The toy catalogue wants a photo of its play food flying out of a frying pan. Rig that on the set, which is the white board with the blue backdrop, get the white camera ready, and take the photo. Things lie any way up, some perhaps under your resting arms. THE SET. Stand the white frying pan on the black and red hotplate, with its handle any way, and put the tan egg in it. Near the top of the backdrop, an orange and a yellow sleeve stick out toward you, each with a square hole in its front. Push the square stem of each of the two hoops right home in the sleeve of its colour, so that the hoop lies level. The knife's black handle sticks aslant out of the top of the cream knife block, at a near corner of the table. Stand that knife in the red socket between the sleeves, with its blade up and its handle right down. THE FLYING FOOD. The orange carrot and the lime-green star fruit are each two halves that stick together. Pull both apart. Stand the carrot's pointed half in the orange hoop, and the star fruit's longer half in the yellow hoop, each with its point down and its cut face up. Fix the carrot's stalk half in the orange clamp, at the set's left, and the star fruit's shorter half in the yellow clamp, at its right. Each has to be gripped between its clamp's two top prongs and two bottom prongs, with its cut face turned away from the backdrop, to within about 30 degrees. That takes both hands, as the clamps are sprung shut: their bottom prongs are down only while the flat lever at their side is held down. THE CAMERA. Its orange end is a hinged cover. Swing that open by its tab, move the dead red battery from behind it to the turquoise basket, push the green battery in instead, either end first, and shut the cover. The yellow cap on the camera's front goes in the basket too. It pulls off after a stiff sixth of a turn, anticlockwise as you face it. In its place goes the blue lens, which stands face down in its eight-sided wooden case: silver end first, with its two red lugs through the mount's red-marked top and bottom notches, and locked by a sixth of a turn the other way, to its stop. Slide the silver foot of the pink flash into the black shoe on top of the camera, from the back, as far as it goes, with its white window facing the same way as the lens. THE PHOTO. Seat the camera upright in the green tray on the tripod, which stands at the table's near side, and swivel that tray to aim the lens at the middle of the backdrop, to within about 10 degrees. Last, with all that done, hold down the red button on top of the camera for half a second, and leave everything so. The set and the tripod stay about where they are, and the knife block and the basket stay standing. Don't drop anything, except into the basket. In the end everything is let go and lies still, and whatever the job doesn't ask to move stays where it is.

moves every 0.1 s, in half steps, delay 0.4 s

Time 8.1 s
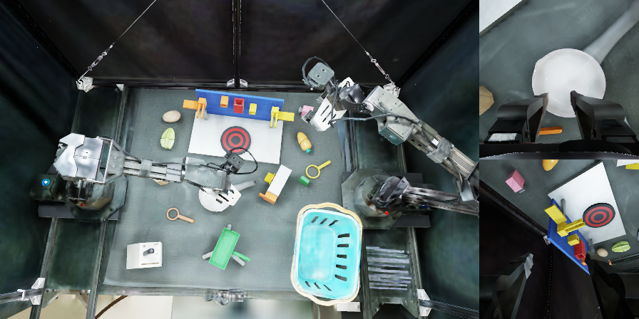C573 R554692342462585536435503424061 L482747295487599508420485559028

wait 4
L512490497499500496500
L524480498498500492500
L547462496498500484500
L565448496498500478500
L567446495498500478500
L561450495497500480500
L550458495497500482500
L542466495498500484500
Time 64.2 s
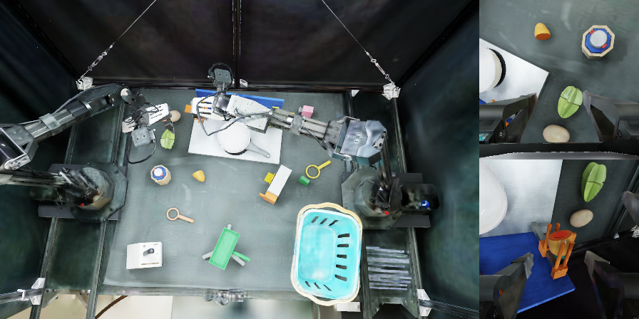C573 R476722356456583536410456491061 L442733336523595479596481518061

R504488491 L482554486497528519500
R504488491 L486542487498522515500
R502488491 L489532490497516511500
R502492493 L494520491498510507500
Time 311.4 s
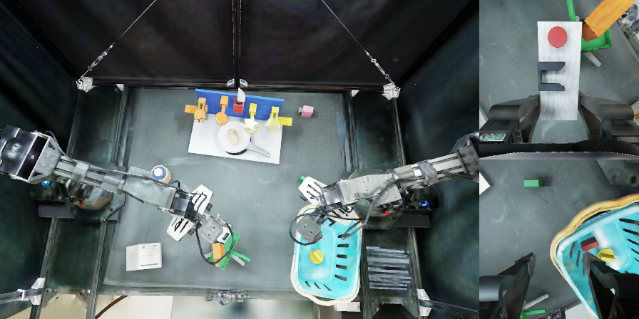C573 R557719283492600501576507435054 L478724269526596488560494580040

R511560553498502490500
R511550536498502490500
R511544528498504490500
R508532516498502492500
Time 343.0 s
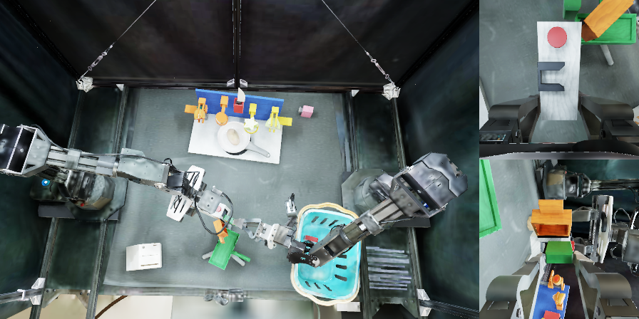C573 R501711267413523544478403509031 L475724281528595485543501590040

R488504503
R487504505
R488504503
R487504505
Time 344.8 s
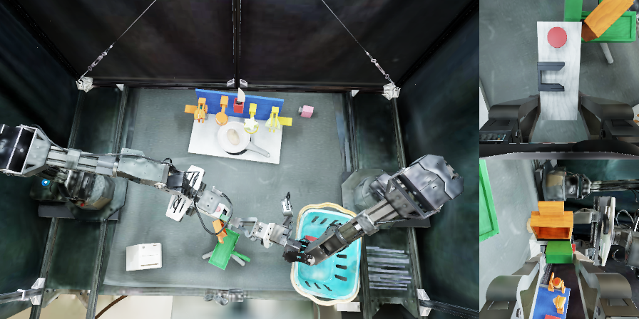C573 R498712268413523544479403509031 L475724281527595485544501590040

R496506517
R496506517
R496506517
R496506517
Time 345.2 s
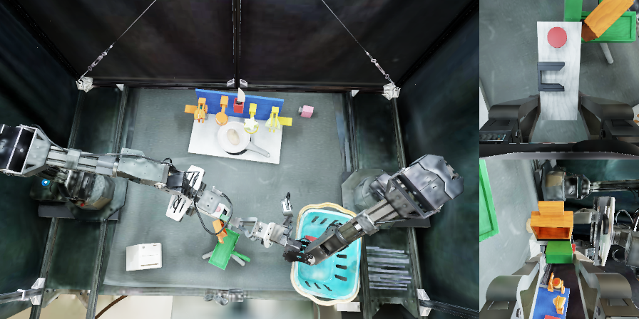C573 R499712268413522543479403509031 L475724281528595485544501590040

R494506518
R496506517
R500500500500500500490 L504498499
hold
hold
L504500499
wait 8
R500504502
R500508502
R496506501
R493506498
R491504498
R489498499
R488494503
R491494504
R494496508
R495496514
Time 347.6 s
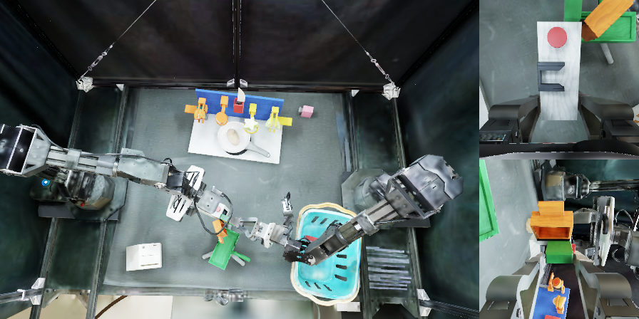C573 R499712268413522544480403509031 L475724281528595485544501590040

R495500512499502502490
R498502515
R497506511
R494510510
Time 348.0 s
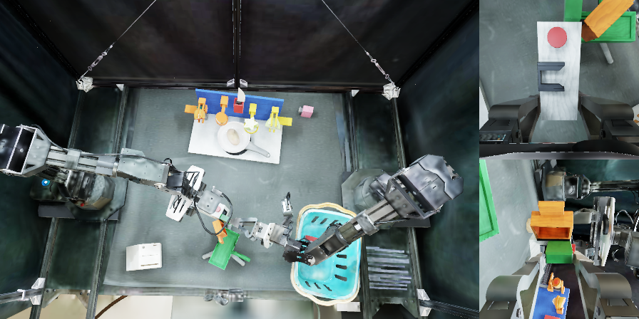C573 R498712268413523543479403509031 L475724281528595485544501590040

R492504510
R492500508
R492502508 L504500499
R492502508
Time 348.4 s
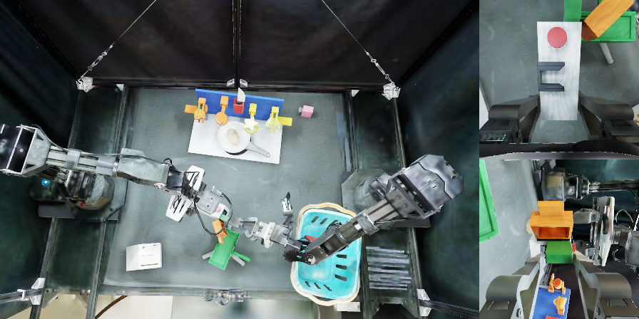C573 R498712268412522543480402510031 L475724281528595485544501590040

R490502509
R489502507
R488504511 L504500501
R490502509
R490502509
R488502509
R488502509 L506498499
R488502511 L504500499
R500500500500500500490 L504500499
L504500499
L504500499
L506500499
L506500499
L504500499
L504500499
L504500499
L504500499
L506498499
L504500499
L504500499
L506498499
L504500499
L504500499
L504500499
L506500499
L506500499
L504500499
R502500500 L504500499
R505498497 L506498499
R513498493 L506498499
R518496491 L504500501
R520496491
R518494489
R511496493502502500490
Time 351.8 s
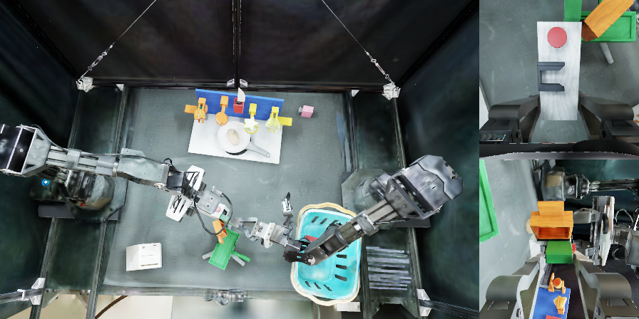C573 R499712268413522544480402510031 L475724281528595485544501590040

R505498495503504497490
R503498495
R500498494
R500498492
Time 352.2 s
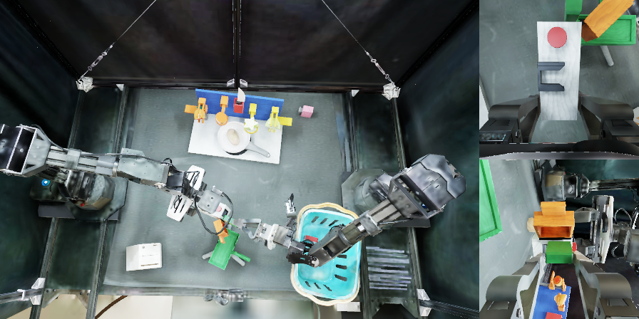C573 R501712267413522544480402510031 L475724281529595485543501590040

R498498492
R498498492
R498498492
R498498490
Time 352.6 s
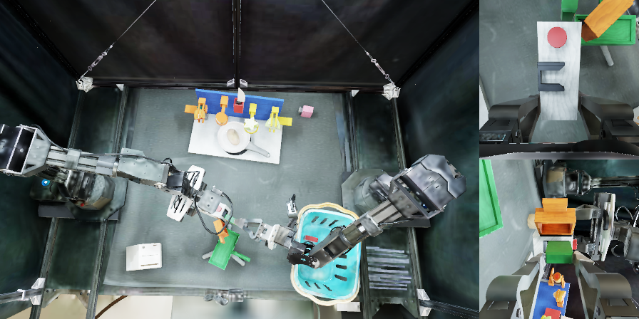C573 R502712267414523546479403509031 L475724281529595485543501590040

R498498492
R500500492
R500500494
R500500494
R501500496
R499500494
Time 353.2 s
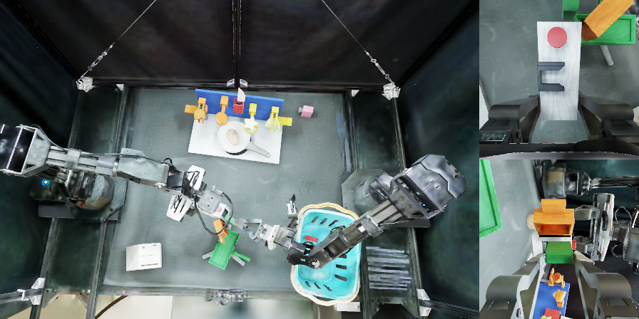C573 R501712267414523546479403509031 L475724281528595485544501590040

R498500492
R499500496
R500500494
R501500496
R499500496
R499500494
R501500496
R501500496
R499500494
R499500494
R499500496
R499500496
R499500494
R497502497
R495504497
R492502500
R489502499
R488504503
R489504505
R487504507
R489504505
R489504505
R487506507
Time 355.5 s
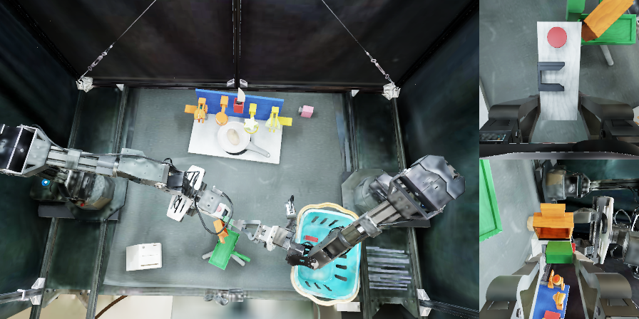C573 R500712267414523545479403509031 L475724281528595485544501590040

R489504505
R489502507
R490502509
R492504510
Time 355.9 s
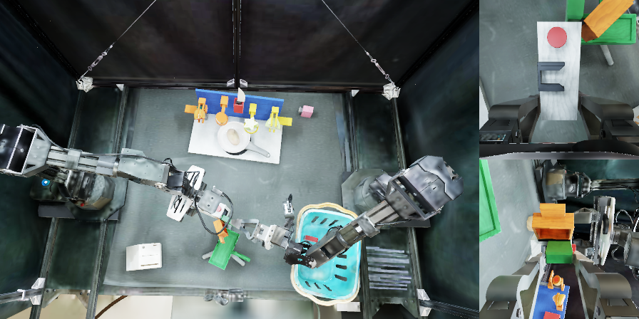C573 R499712267414523545479403508031 L475724281528595485544501590040

R493504512500502502490
R493504514
R498504515
R500504516 L504498499
R500504516
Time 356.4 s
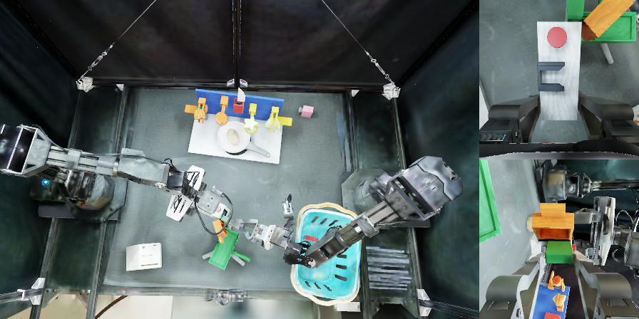C573 R499712267414523545479403509031 L475724281528595485544501590040

R499504519
R499506519 L504498499
R498506515
R497504513
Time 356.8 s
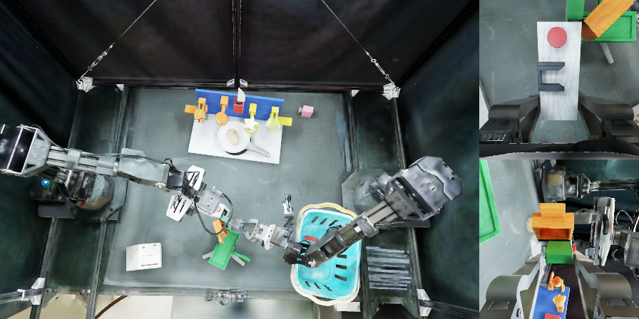C573 R499713267413522544480402508031 L475724281527595485544501590040

R497506513
R498506515
R498506517
R498506517500504500490
R498506517
R498506517
R499506519501504498490
R499506519501504498490
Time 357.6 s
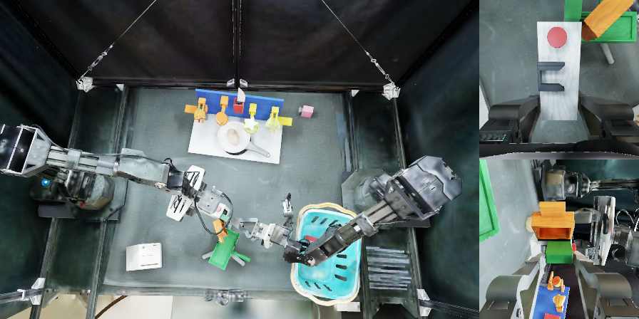C573 R499713268413522545480402508031 L475724281528595485544501590040

R497506519
R497506519
R496506517
R496506517
R500500500500500500490
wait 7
R500506502
R501510504
R496508501
R493506498
R490504501
R489500499
R491496504
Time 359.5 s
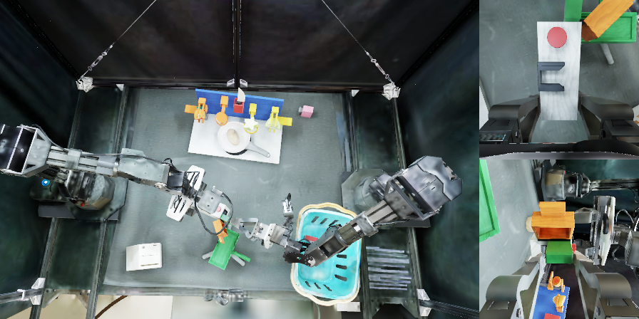C573 R499713268413522545480402508031 L475724281528595485544501590040

R491494506 L504496499
R495496512 L504496499
R495498514500500502490 L504496499
R495500514 L504496499
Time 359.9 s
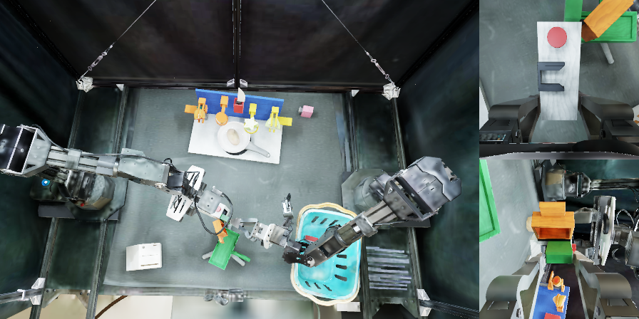C573 R499713268413522545480402508031 L475725281528595485544501590040

R498504517499502502490 L504496499
R497508513 L504496499
R497508511 L504496501
R494506510
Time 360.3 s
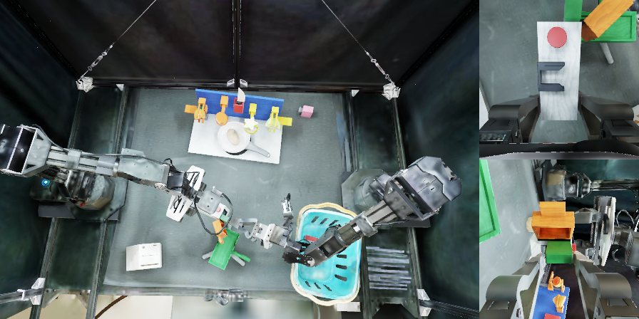C573 R499713268413522544480402508031 L475725281528595485544501590040

R492502508 L504496499
R492502510
R492502510 L504496499
R492502510 L504496501
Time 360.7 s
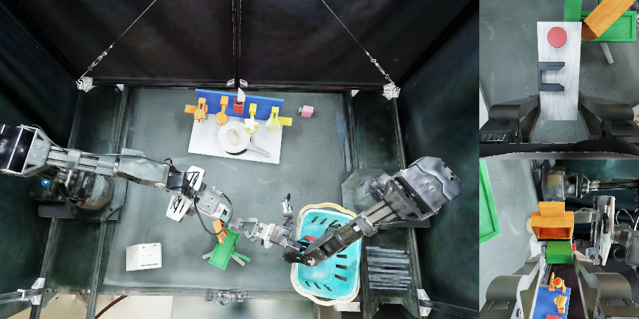C573 R499713268413521544481402509031 L475725281527595485544501590040

R490502511 L504496501
R491504513 L504496499
R489504515 L504498501
R489502513
R489502513 L504496499
R489502513 L504496499
R489502513 L504496501
R500500500500500500490 L504496499
L504496499
L504496501
L504496501
L504496499
L504496501
L504496501
L504496501
L504496499
L504496501
L504496499
L504496501
R502498500 L504496501
R505498497 L504496501
R511498495 L504496499
R516494492 L502498500
R518494491 L502496500
R520496489
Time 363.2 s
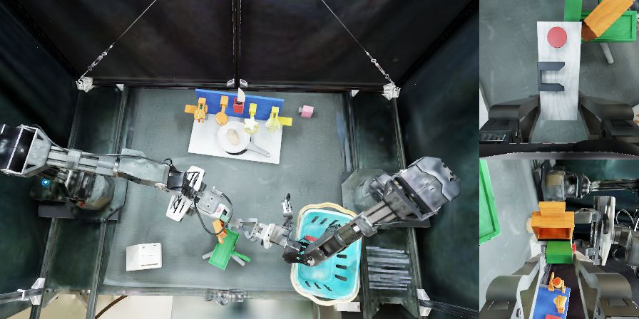C573 R499713268413521544480402509031 L475725281528595485544501590040

R513498495
R507498496501502498490
R504498501
R502496500
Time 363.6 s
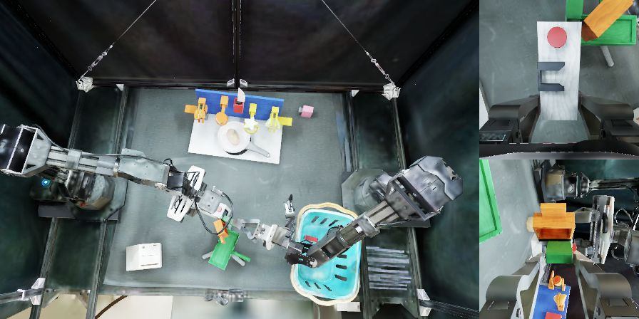C573 R501712267413522544480402509031 L476724281529595485543501590040

R501496496
R500494494
R501494496
R499494494
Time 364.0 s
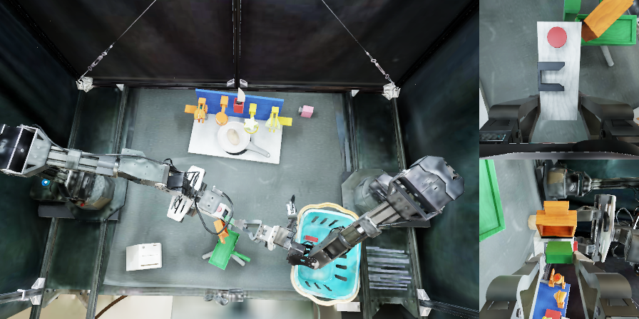C573 R501713267414522546479403508031 L475724281529595485543501590040

R499492496
R499494496
R501494496
R500496494
R501496496
R499494494
R501496496
R501496496
R501496496
R500496494
R500496494
R499496496
R500494498
R500496498
R500496498
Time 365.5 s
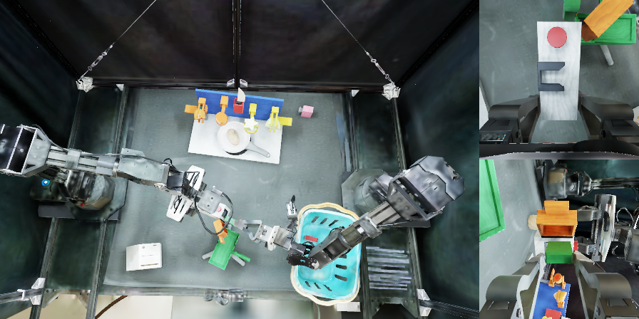C573 R502713266414522546479403508031 L475724281528595485543501590040

R500496498
R500494498
R500496498
R500496498
R501494498
R504494499500498500490
R506492499
R504492501
R506498500
R504500501
R504502499
R504502499
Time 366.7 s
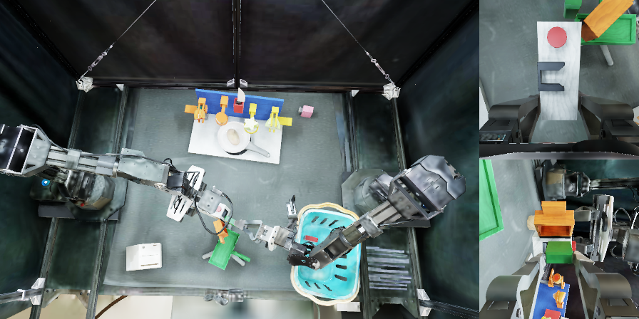C573 R502712266414522545480402509031 L475724281528595485543501590040

R504502501
R504504499
R504502499
R504502499
R504502499
R504500501
R504502499
R504502501
R504502499
R504502501
R504502499
R504502499
R504502499
R504502499
R504500499
R504502499
R504502499
R504502501
R504504501
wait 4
R499502504500498498490
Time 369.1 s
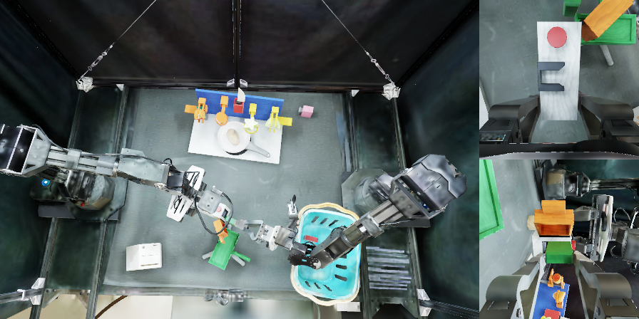C573 R502712266413522545479403508031 L475724281528595485543501590040

R499506513
R498506517498496499490
R497504519
R497500513
R499500511
R498500509
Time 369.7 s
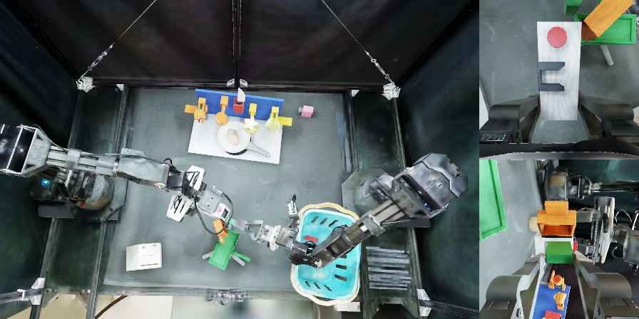C573 R502713267413524542478403508031 L475724281528595485543501590040

R498500509
R498500509
R499500511
R498500509
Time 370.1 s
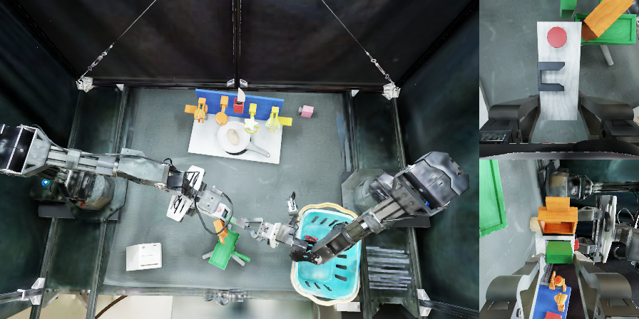C573 R502713267412524542477403508031 L475724281528595485543501590040

R498498507
R496500509
R498498507
R498498507
R496498509
R498498507
R498500509
R498498509
R496500509
R498498507
R498498507
R496500509
R496500509
R498498507
R496498509
R496498509
R498498509
R498500507
R496500509
R498500509
R498498509
R496498509
R498500507
R498498509
R496500509
R496500509
R495498514
R495498514
R497500513
R499498511
R498500509
R497500511
R496500509
R496500509
R498500509
R496500509
R498500507
R497500505
R499500504
R499500504
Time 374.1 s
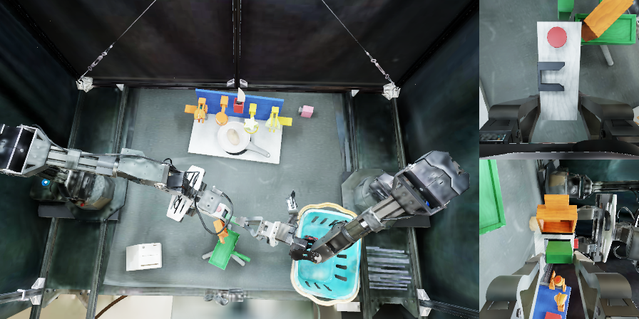C573 R502713268412524542478403509031 L475724281528595485543501590040

R500500506
R499500504
R500500506
R497498505
R499498504
R499500504
R499500504
R500500506
R497500505
R499500504
R500500506
R499500504
R499500504
R499500504
R499500504
R496502507
R493502506
R491502506
R489502505
R488504503
R488506501
R485506500
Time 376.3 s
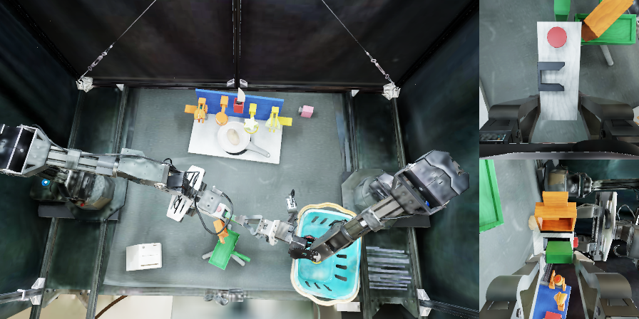C573 R502713270413524542478403509031 L475724281528595485543501590040

R486506502
R486504502
R484504502
R484504502
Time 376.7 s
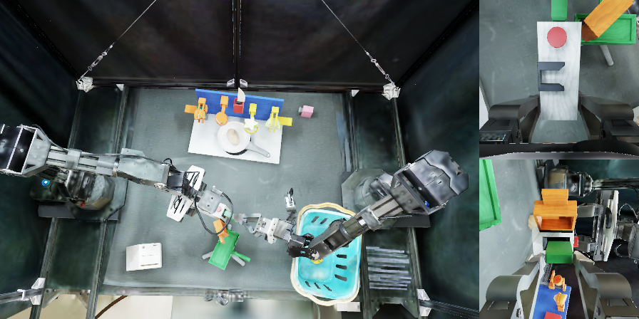C573 R501713270413524542478403509031 L475724281528595485543501590040

R484502502
R486500503
R486498503
R486500503
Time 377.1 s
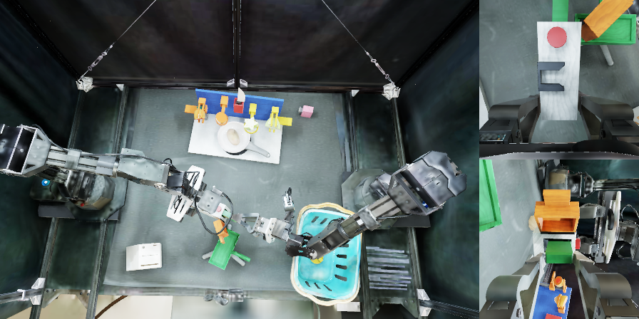C573 R500714271413524542477403509031 L475724281528595485543501590040

R485500506
R485498506
R486498503
R486500503
R484500504
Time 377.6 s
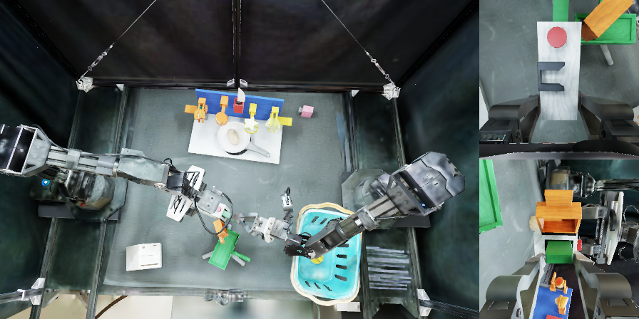C573 R499714271413525542477403509031 L475724281528595485543501590040

R484500504
R486500502
R486500503
R486500502
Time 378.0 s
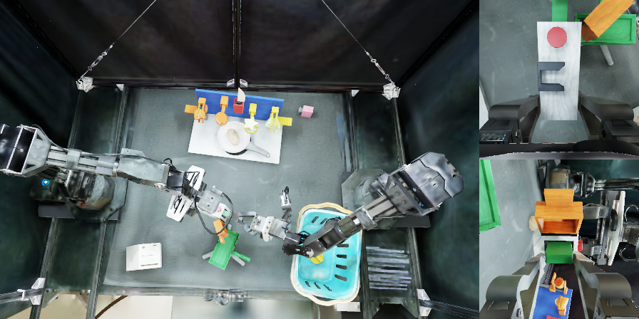C573 R498715272413524542477403509031 L475724281528595485543501590040

R484500502
R484500504
R484500504
R484500504
